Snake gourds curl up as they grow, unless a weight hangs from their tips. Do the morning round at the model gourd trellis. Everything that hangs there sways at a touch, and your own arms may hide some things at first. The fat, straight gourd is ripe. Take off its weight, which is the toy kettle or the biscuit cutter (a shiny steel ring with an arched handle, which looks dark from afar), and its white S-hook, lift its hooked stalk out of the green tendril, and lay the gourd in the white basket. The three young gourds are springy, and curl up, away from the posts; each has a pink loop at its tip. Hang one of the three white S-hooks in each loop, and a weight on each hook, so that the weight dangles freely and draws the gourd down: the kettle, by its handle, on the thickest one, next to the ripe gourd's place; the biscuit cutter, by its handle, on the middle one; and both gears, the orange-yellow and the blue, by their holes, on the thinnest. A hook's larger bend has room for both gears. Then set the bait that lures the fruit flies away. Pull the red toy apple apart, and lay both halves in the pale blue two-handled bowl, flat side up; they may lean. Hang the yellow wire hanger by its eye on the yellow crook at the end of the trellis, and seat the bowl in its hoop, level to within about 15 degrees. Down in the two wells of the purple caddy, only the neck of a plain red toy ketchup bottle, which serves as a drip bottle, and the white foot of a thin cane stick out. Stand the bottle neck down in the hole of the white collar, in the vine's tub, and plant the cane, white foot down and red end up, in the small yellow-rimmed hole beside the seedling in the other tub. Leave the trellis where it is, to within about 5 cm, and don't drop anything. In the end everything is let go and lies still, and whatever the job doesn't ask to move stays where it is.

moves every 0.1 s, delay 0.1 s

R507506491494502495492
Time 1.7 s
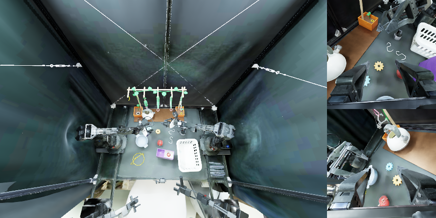C564 R499766344413538531549566557061 L480768331578554533548483414060

R514512482489504490492
R515510475486505488495
R512505470485504488500
R512505469485504487492
R511502469486505488492
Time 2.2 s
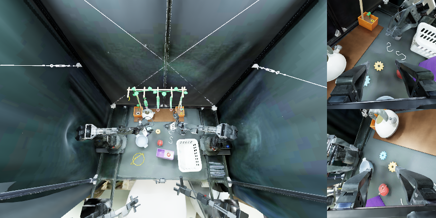C564 R507775336425560527566565537049 L480768331578554533548483414060

R509499469488506488494
R508497468490506487500
R506496465490506486492
R504496462490506486492
R502492459490506486487
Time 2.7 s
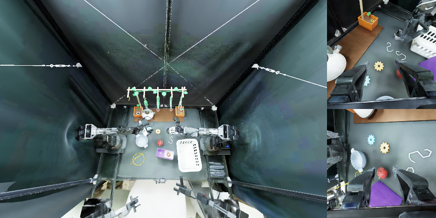C564 R512778321444580521583554515037 L480768331578554533548483414060

R500491457490507486491
R499492469493504490495
R498491468494504491500
R497489465493506490500
R497489465494504491500
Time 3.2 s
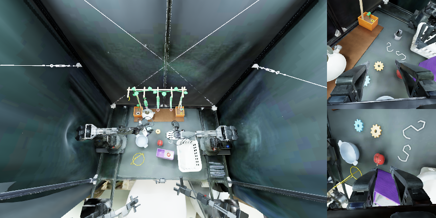C564 R513776307462591514592538499028 L480768331578554533548483414060

R496488463495504491500
R495487461495505490500
R496488461494505490500
R498489459494504490500
R499491459494505490500
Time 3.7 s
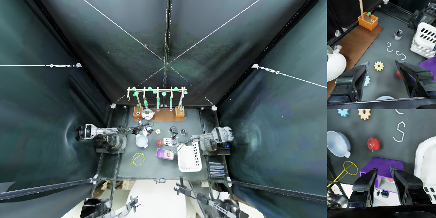C564 R512774291479597508597522488028 L480768331578554533548483414060

R499492461495504490500
R499493472497502493500
R500496478498501494500
R502497481498502495500
R502498481497501495500
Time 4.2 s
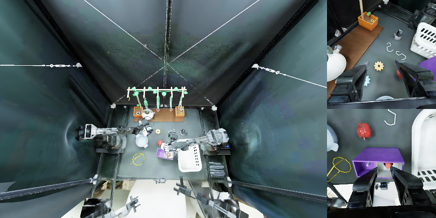C564 R513774280492600503598508482028 L480768331578554533548483414060

R502497482497501496500
R501497485498500497500
R501496486499500498500
R501496488499500498500
R501496487498500498500
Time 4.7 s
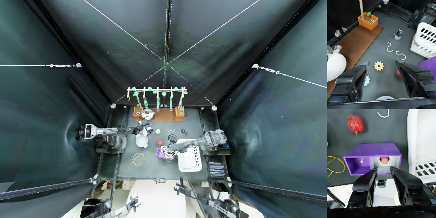C564 R514775275498600501598502480028 L480768331578554533548483414060

R500495490
R500495494500500500500
R501496496500500500500
R500495497
R500496498
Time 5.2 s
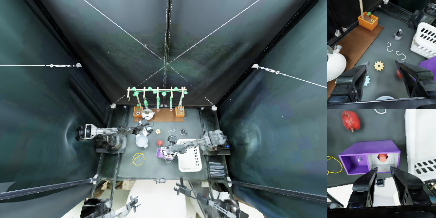C564 R514776273501600499598499479028 L480768331578554533548483414060

R500496498
R499495498
R499495498
R500495498
R499495498
R499495498
R499495498
R500495498
R500495498
R499495498
R499494498
R499495498
R500495498
R500495498
R499495498
R499495498
R499495498
R499494498
R500495498
R500495498
R499496498
R499496498
R500496498
R499506498501498501500
R499516498501497501500
R500520498501497500500
R502518499
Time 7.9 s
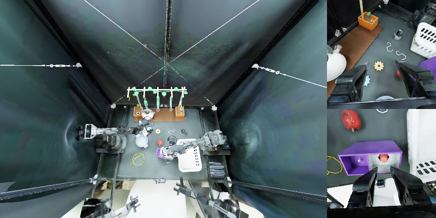C564 R513778273500600500598500480028 L480768331578554533548483414060

R503516500
R503516499
R502515500
R502514500
R503511499
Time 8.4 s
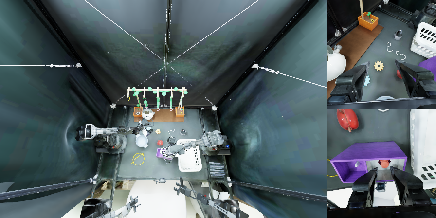C564 R513785273500600500598500480028 L480768331578554533548483414060

R503510500
R503510499
R503510500
R502508499
R502504501
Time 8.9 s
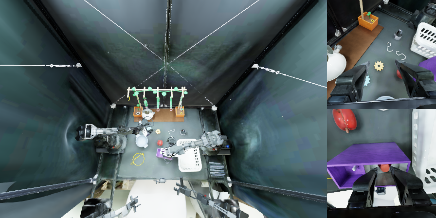C564 R513789273500600500598500480028 L480768331578554533548483414060

R503502502
R503502502
R503502502
R502501501
R502501502
R502501502
R501500502
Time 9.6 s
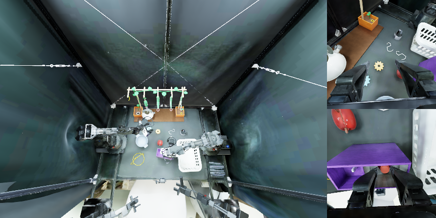C564 R514789273501600500598499481028 L480768331578554533548483414060

hold
hold
hold
R501499501500500500480
R501499501500500500480
R501500501500500500488
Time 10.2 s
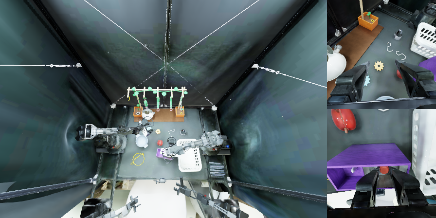C564 R514789273501600500598499481021 L480768331578554533548483414060

R500500501500500500488
R500500501500500500488
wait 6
R500488501 L500496499494499496500
R499477501499500501490 L500491497487497491500
R498469501 L501488497483497488500
R497464500 L501487498482496487500
R497459501 L502487499483496487495
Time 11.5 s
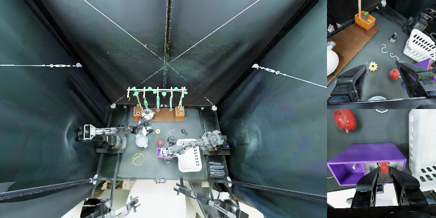C564 R515784273502600500598498482020 L481765329582550527548466419060

R497453500 L502488499484496488495
R497459499 L501491500488497491500
R497458499500500503490 L501492499488498491500
R498456499500500503490 L501492500488498490500
R498459500500501503490 L501492501489498491500
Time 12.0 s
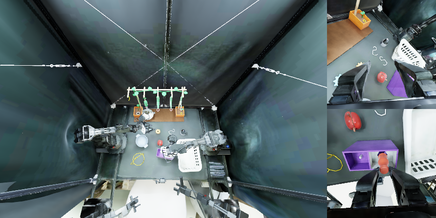C564 R514768273502600500598498482020 L482761328589542520544441432056

R498470506505500507490 L501494501487497491500
R498481512511498510490 L503494500485496490500
R497485518515497514490 L503493500483496488500
R496489520516496515490 L503494501482496487500
R494488524516496516490 L503495503482496487494
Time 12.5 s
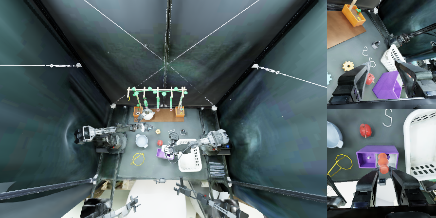C564 R513760280488598515598514486020 L483758327594532516535421450056

R493489528517496516490 L503495503482496487494
R492490532517497516490 L502496502482496487500
R490490534517497516490 L502496503482496487500
R490490535517496516490 L502497502482496487500
R490490536517496516490 L502496502482496487500
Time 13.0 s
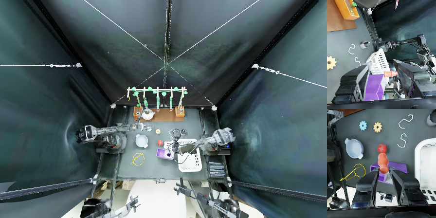C564 R510757294466586538593537498020 L484756327598517514520405476050

R489489538517496516490 L502497502482496487500
R488490540517496515490 L502497502482495486500
R488489540517495515490 L501498502483495486500
R488489540518495515490 L500498500483496486500
R488490537518495515490 L500498500483497487500
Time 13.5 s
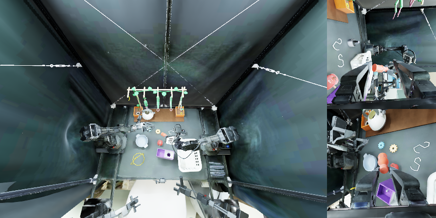C564 R506753310445564554581556515020 L485754328598502518501400504050

R489491534516496513490 L499499500485497488500
R492493524512496509490 L499500499489497491500
R493494520510496508490 L498499499491498493500
R493495517509497507490 L498500500492498494500
R494497516509497506490 L498500500493498494500
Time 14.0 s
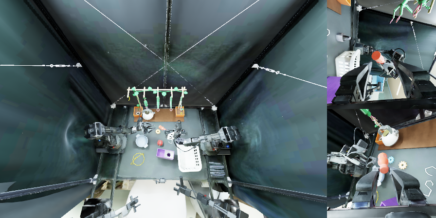C564 R503751321435547560572564528020 L485754328597493522488403521050

R494498513508498504490 L499501499494498495500
R495499511506498503490 L499500499495499496500
R496500509505499502490 L498501499496499497500
R496497504503499502490 L499497501498499497500
R496494499502499502490 L500495500
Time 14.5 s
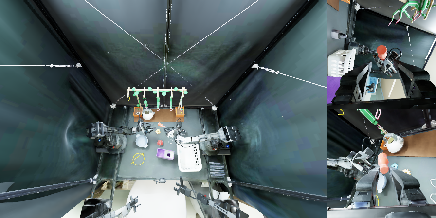C564 R502749326430537562566566535020 L485754328596489524482406528050

R497495499 L500496500
R497497499 L500496500
R497497499 L500496500
R497497499 L500496500
R497497499 L500495500
R497497499 L500495500
R497498499 L500496500
R498498500 L500495500
R498498500 L500495500
R497498499 L500496500
R497498499 L500496500
R498497500 L500495500
R498498500 L500496500
R497498499 L500495500
R498497499 L500495500
R498497500 L500496500
R497497499 L500496500
R498498500 L500496500
R497496500 L500495500
R498497500 L500495500
R497498499 L500496500
R497498499 L500496500
R497498499 L500495500
R497498499 L500496500
R498497500 L500496500
R498498500 L500496500
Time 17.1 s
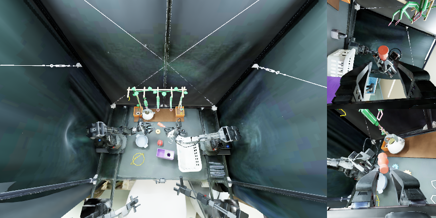C564 R501748326430536562566566536020 L485754329596489525482406529050

R498498499 L500495500
R498498500 L500495500
R498498499 L509495502501500496500
R498498499 L518495504501500493500
R498498500 L516496503501500494500
R498498500 L514496503501499496500
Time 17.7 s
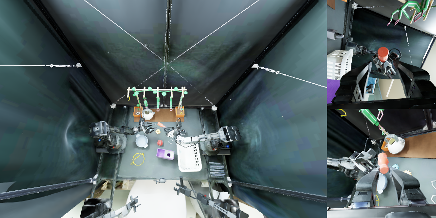C564 R501748326430536562566566537020 L489753330596484524477407528050

R498498499 L514495504501499496500
R498498500 L511496503
R498498500 L510494503
R498498500 L510494503
R498498499 L509496503
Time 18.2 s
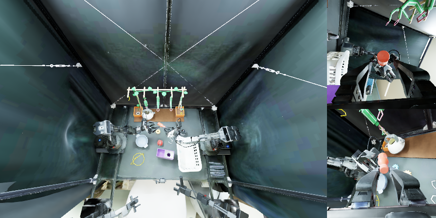C564 R501748326430536562566566537020 L494752331595481525474408528050

R498498499 L508496502
L508496502
L509496502
L508496502
L504498501
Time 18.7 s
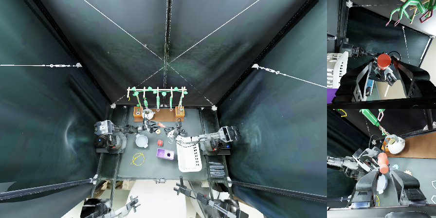C564 R501748326430535562565566537020 L497751332595481525474408528050

L501500501
hold
hold
hold
hold
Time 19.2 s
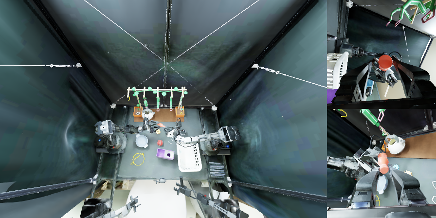C564 R501747326430535562565566537020 L497751332595481525474408528050

hold
hold
hold
hold
L500500501500499501464
L500500501500500501464
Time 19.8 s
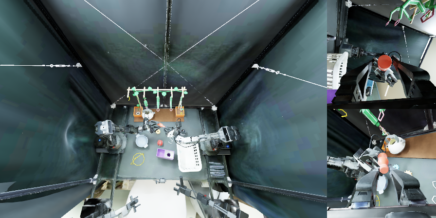C564 R501748326430535562565566537020 L497751332595481525474407528037

L500500500500500500478
L500501499500500501488
L500501499500500501488
L500500499500500501488
hold
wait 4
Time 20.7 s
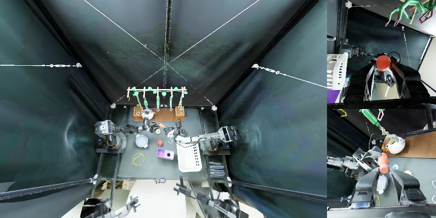C564 R501748326430535562566566536020 L497751332595481526474407527028

hold
hold
hold
R500499500500500500515
R500500501500500500515
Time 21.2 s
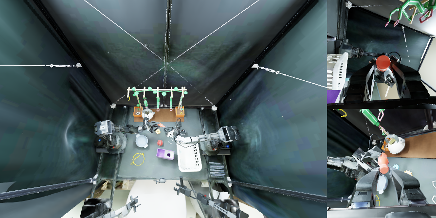C564 R501748326430535562565566536023 L497751332595481526474407527028

R500500501500500500511
hold
R502501501
R502501501
hold
R508500496
R515499491500500499500
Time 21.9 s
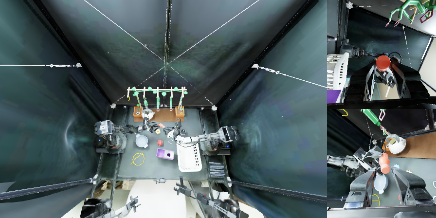C564 R501747325429535562565567537034 L497751332595482526475407527028

R519498486
R520497485
R514500490 L489505507505500505490
R508505496 L478511514511501511490
R504507499 L469514522515500515490
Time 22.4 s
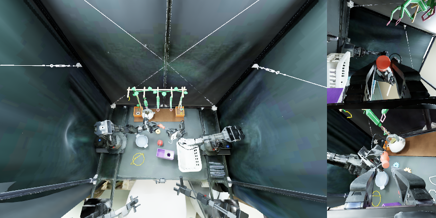C564 R506743320429534561564567538034 L495753332596485522480405523028

R503507500 L466515526516499517490
R502504500500501499500 L465515523516500517490
R501501500 L465516522516500517490
R501501500 L476511516511500512490
R501502499 L476513516511500512490
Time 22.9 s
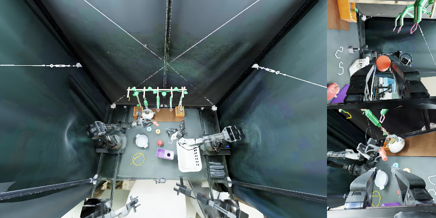C564 R507744321429534562565567537034 L481759343598503522503400501028

L472514516512501514490
L475510517510499510490
L473510521511498511490
L472511520512499513490
L477508519509498511490
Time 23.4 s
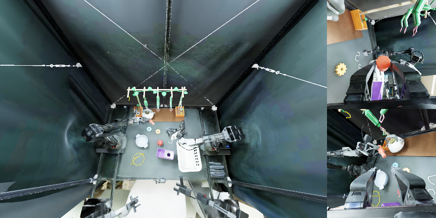C564 R507744320429535562565566537034 L472763347597514521517403486028

L475509521510498511490
L473510522513499513490
L477505521511498510490
L476506523511498511490
L473507524513499513490
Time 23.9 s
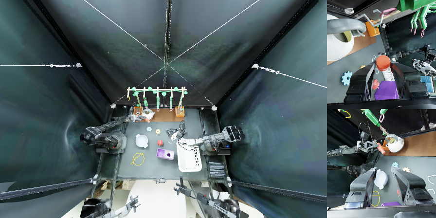C564 R507744320429535562565566537034 L461768354593528524535411470028

L468509530515498516490
L467510532517497517490
L470509530517498517490
L471509529517498517490
L473509529517498517490
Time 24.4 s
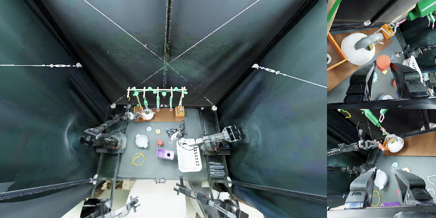C564 R507744320430535562565566537034 L449774364584543533554431452028

L474509529516498517490
L478508528516498517490
L480508527516498517490
L483508526516497517490
L486508525515497517490
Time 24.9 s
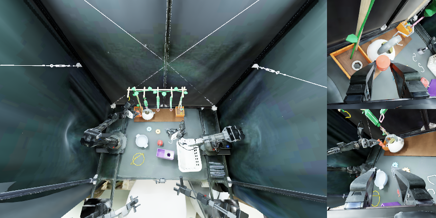C564 R507744320430535562565566537034 L440778373572553544568458440028

L492504518509498511490
L495504516509498510490
L495504517510498511490
L497504515509498510490
L498503514508498509490
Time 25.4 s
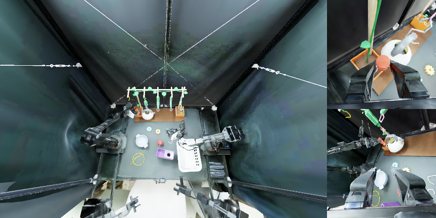C564 R507744320429535562565566537034 L437781379561557554574482435028

L499502513507497508490
L499503513507497508490
L500502512507497507490
L499502508503497504490
L497503503499497501490
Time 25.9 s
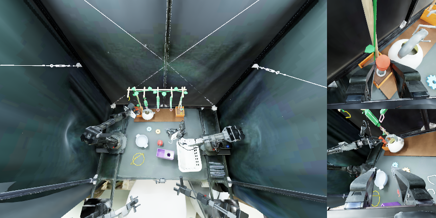C564 R507744320429535562565566537034 L437782384553558562576501434028

L497502503
L498502502
L498501503
L498501503
L498501503
L498501503
L498502502
L498501503
L498501503
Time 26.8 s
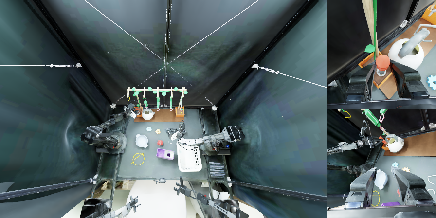C564 R507744320429535562565566537034 L437783383553558562576501435028

L497501503
L498501503
L498501503
L499501503
L498501503
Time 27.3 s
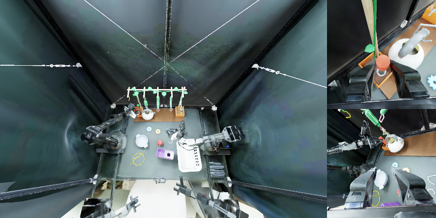C564 R507744320429535562565566537034 L437783383553558562576501435028

L498501503
L498501503
L498500503
L498500503
L498501503
L497501503
L498500503
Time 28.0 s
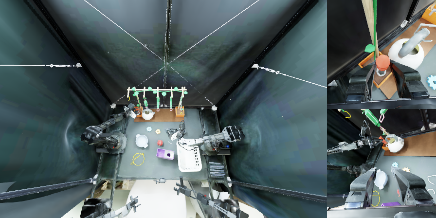C564 R507744320430535562565566537034 L437783383553558562576501435028

L498500503
L498501502
L497500503
L498501503
L499505501496499502490
L497509501493498505490
L497509503493500507490
L497508505495501509490
L498505505497502507490
L497507504499502506490
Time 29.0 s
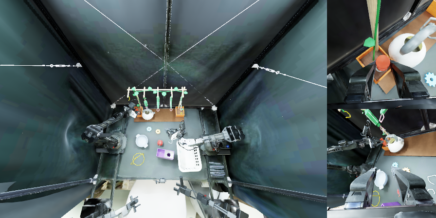C564 R507744320430535562565566537034 L436787382548568555578496437028

L498507504500501504490
L498507504
L497507505499498501490
L497508503
L497506503
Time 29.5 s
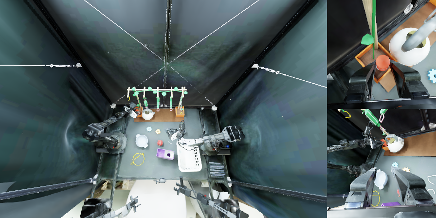C564 R507744320430535562565566537034 L435790382547571553576498435028

L498502504
L498498505
L498498505
L499498505
L498497506
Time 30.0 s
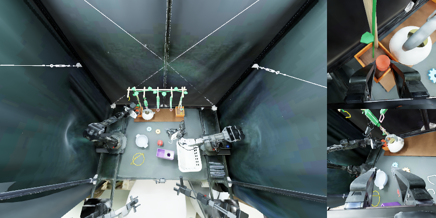C564 R507744320430535562565566537034 L435791382546572552576498435028

L499496506
L499497506
L499496506
L499496506
L498497506
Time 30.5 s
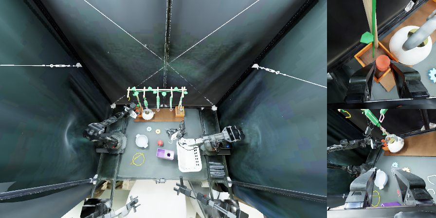C564 R507744320429535562565566537034 L435791382546572552576498435028

L499496506
L499497506
L499496506
L499496506
L499496506
L499497506
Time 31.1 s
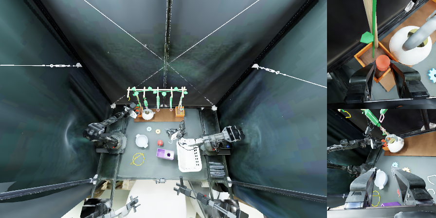C564 R507744320429535562565566537034 L435791382546572552576498435028

L499496506
L499497506
L499497506
L498496506
L499496506
L499497506
L499496507503498500490
L499497506
L499497505
